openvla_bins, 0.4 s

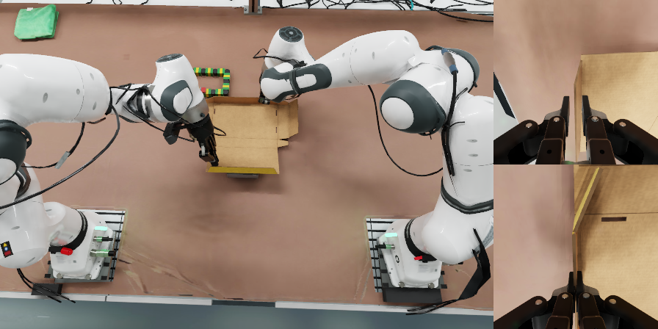R 56 -248 1223, -20 34 92, -5 93 -35, 4. L -102 -12 1019, 25 72 65, 4 -67 74, 16. Camera 1094, -1 -35 -94

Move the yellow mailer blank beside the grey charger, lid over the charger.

128 128 128 128 128 128 0 128 128 128 129 127 128 163
